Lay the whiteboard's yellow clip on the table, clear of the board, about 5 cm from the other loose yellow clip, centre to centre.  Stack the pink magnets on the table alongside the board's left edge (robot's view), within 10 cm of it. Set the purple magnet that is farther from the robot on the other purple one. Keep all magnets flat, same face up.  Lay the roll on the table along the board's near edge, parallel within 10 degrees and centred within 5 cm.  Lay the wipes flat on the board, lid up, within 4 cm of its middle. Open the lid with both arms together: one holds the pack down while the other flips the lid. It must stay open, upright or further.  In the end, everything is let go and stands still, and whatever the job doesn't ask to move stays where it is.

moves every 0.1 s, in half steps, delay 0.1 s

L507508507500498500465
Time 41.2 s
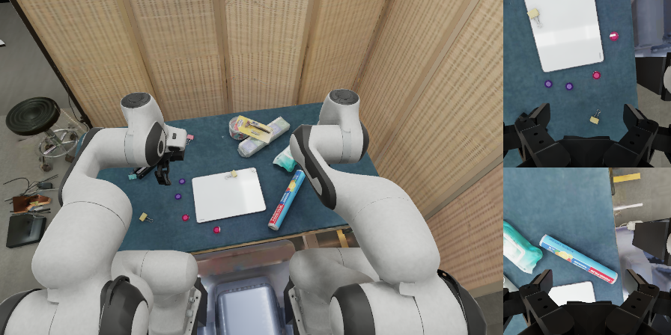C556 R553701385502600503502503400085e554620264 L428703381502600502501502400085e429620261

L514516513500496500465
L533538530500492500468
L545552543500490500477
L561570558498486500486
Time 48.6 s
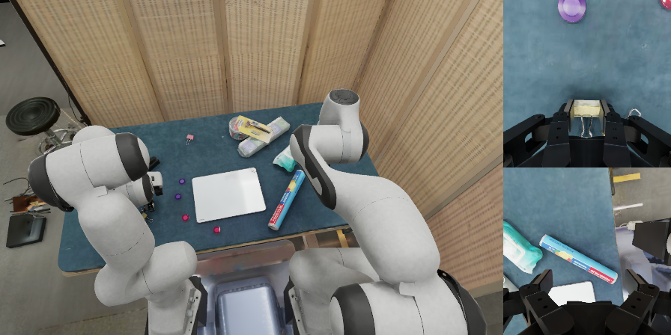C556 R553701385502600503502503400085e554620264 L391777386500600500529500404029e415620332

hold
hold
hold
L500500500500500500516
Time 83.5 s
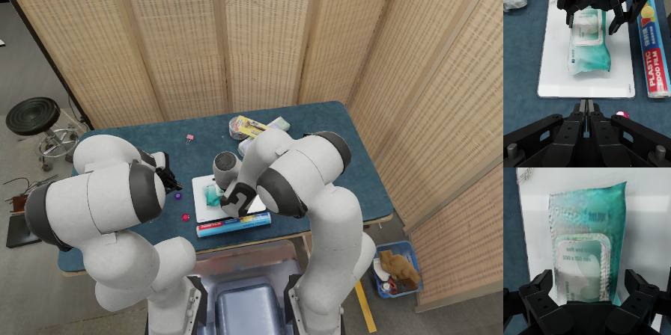C556 R472768401495597522520523405085e525624333 L427748393550586510521500402002e429612309

R510472510 L568528516
R509488516 L591536522
R505500517 L603538526
R500504510 L589546524
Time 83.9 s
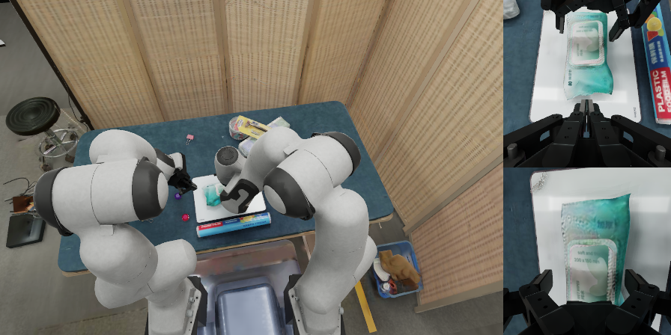C556 R474764404495597522520523405085e527622332 L445755396550586510520499402002e429613316

R497502504 L568554520
L527550511
L507540507
L498526502
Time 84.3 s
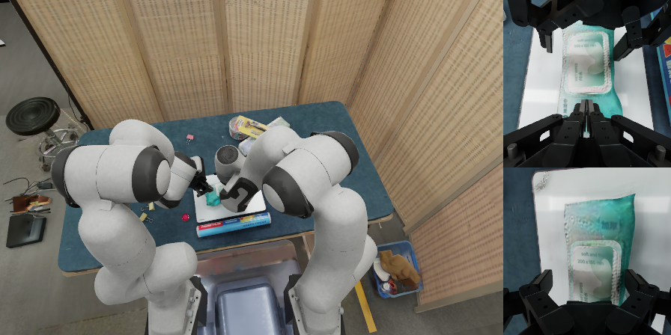C556 R474765404495597522521523405085e527623332 L454765399549586510521499402002e428616327

L500520502
L498514500
L498510500
L498508500
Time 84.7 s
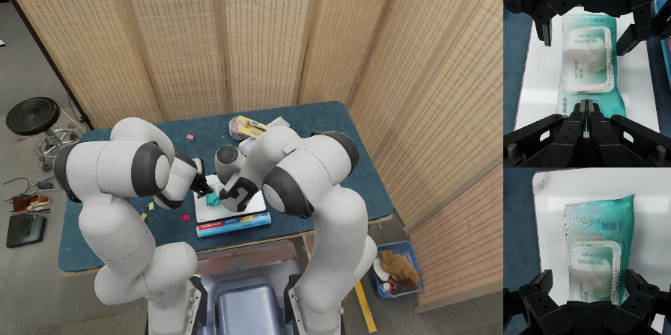C556 R474764404495597522521522405085e527623333 L454766399550586510521500402002e427617329

L498508500
L498508500
L498506500
L498506500
L498508500
R499504508 L498508500
R497510516 L498508500
R495510517 L498506500
R496506513 L498508500
R497496508 L498508500
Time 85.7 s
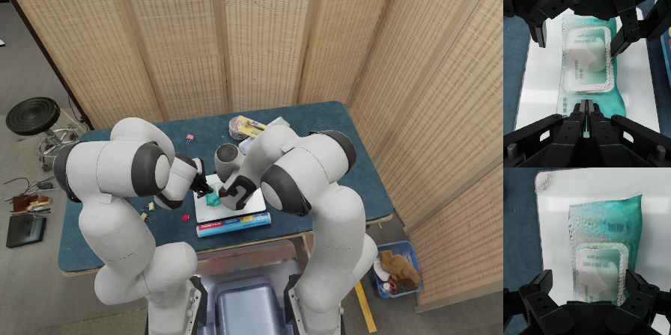C556 R473765407495598522521522405085e526624334 L454766399550586510521500402002e427617329

R497494508 L498508500
R497488508 L498508498
R496482509 L498508498
R496474513 L498508498
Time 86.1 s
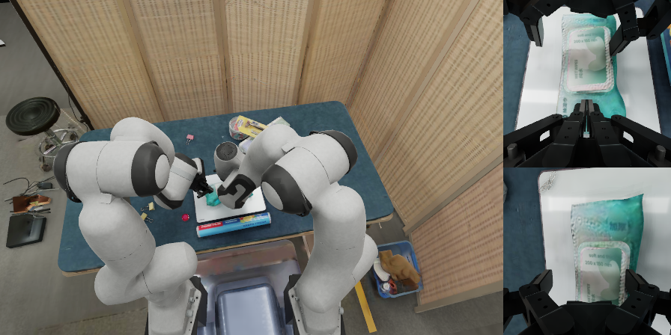C556 R473763408495598521521522405085e527623334 L454766399550586511521500402002e427618330

R495472515 L499508496
R494472523 L499508496
R493472529 L499508496
R490476543 L499508496
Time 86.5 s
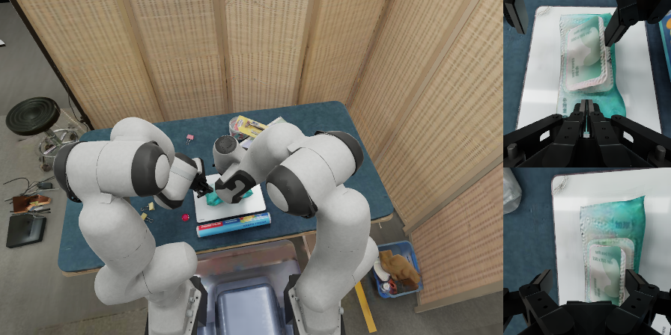C556 R472757412495597522520523405085e529622333 L454766399550586511521500402002e427618330

R490480547 L499508496
R487492552 L499508496
R486502554 L499508496
R490508547 L499508496
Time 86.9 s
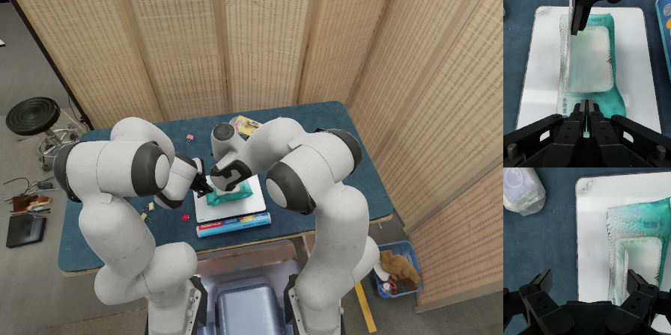C556 R470755422495597522520522405085e528624336 L454766399550586511521500402002e427618330

R491508539 L499508496
R493508525 L499508496
R495508517 L499508496
R497504508 L499508496
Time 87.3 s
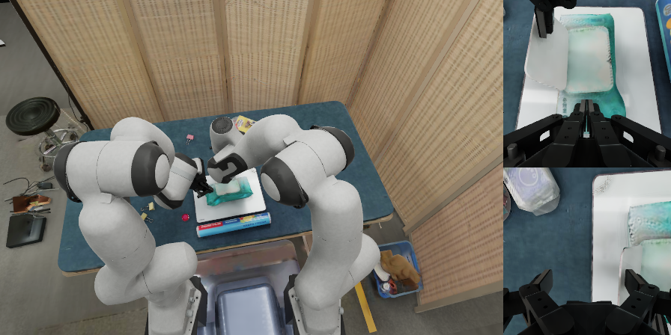C556 R469756428495597522521522405085e527626340 L454766399550586511521500402002e427618330

L499508496
L499508496
L499508496
L499508496
L499508496
L499508496
L499508496
R500486500 L493496495
R500468500 L489484494
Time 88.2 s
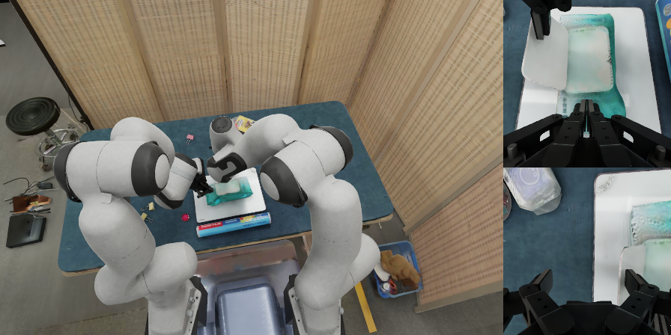C556 R468756428495597522521522405085e528626339 L454766399550586511521500402002e428617327

R516432503 L466460488498500510499
R530408503 L448440485497500516499
R557408508 L423426478493500529540
R574426509 L407428473489500537540
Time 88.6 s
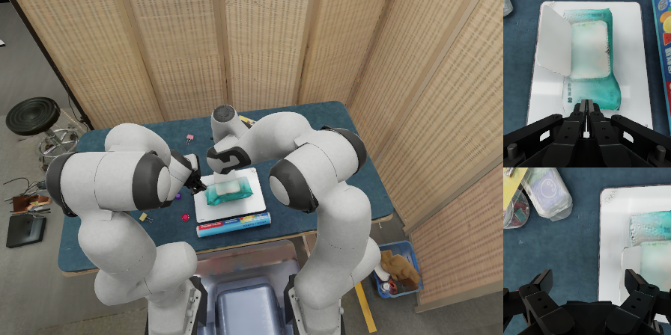C556 R474739430495597522520523405085e533621333 L444756397540591509521501402004e431614315

R560458507 L395430473488500543540
R538472503 L397428474488500543540
R509490497 L411438476491500537540
R502498498 L427448479492500531540
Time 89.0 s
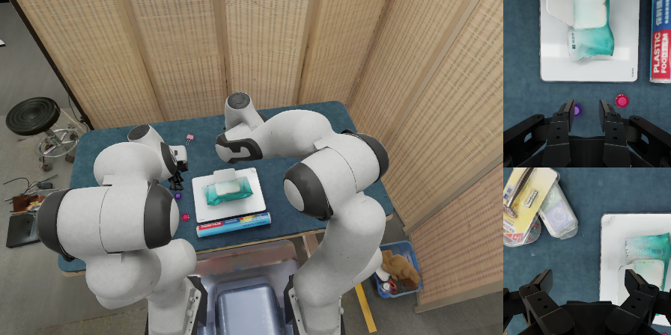C556 R483732431495597522520522405085e538618328 L423741393511599503521500402039e438612299

L452468485494500521540
L467478492495500515538
L488492498499500506529
L496498497500500502521
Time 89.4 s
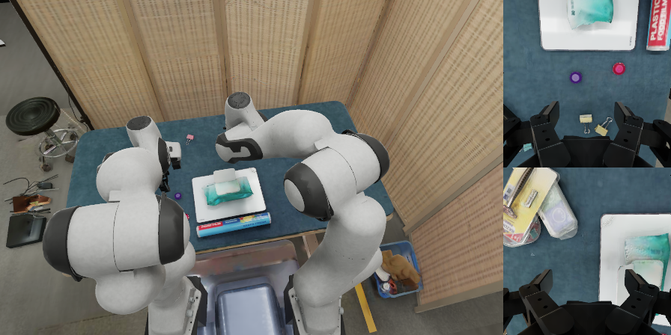C556 R483732431495597522520522405085e538617328 L416736391500600500520500402073e442612293

L500500498500500500512
hold
hold
hold
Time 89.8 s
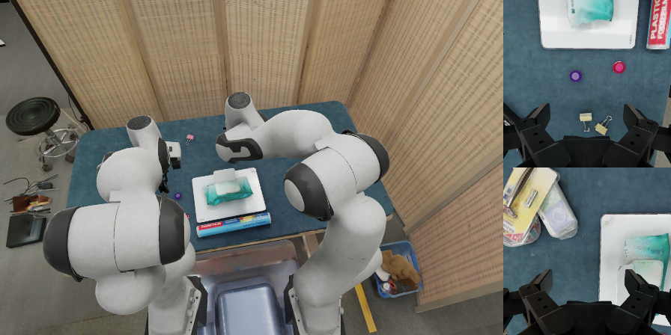C556 R483732431495597522521522405085e538617328 L416736391500600500520500402085e442612293

hold
hold
hold
hold
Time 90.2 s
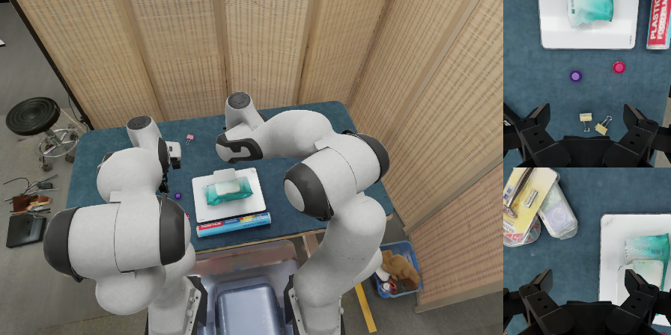C556 R483732431495597522521522405085e538617328 L416736391500600500520500402085e442612293

hold
hold
hold
hold
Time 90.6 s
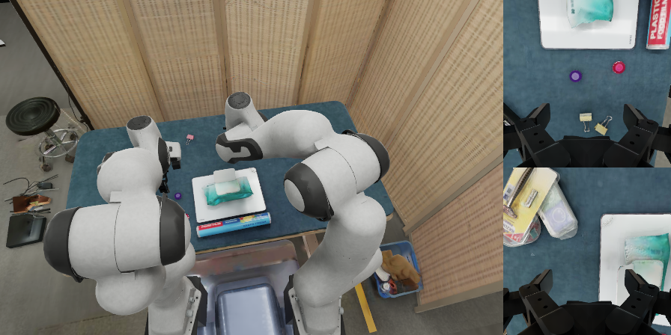C556 R483732431495597522521522405085e538617328 L416736391500600500520500402085e442612293

hold
hold
hold
hold
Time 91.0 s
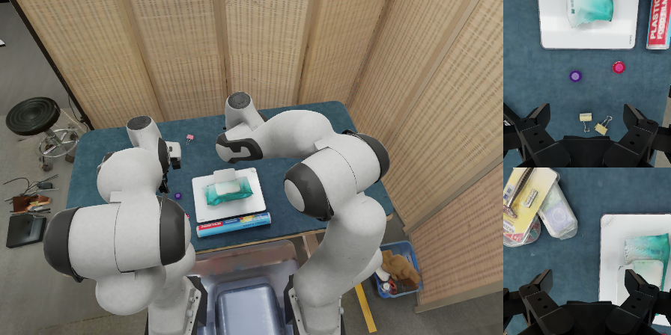C556 R483732431495597522521522405085e538617328 L416736391500600500520500402085e442612293

done
